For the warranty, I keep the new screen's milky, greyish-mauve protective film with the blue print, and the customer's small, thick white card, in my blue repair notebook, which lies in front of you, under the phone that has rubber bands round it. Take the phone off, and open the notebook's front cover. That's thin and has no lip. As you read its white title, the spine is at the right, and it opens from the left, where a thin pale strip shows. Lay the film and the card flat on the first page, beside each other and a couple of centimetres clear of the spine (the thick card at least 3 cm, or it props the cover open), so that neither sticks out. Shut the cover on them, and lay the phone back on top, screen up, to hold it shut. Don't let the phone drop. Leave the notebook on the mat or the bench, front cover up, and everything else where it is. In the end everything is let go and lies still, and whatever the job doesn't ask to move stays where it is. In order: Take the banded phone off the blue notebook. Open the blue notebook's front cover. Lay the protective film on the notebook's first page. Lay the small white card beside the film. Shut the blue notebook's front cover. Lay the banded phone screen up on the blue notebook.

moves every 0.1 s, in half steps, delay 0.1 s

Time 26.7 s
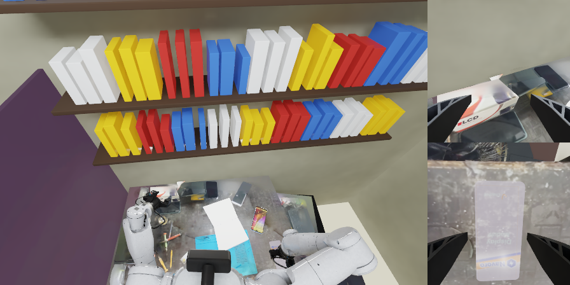C548 R593810315500600499400500490080e609671290 L427765386528557577595496469090e434759268

R500504502
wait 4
R498502502
hold
R500502500
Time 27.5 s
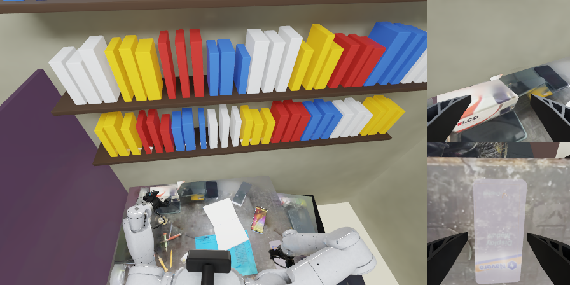C548 R593811315500600499400500490080e610672290 L427765386528557577595496469090e434759268

R500504500
R500504500
hold
R500502500
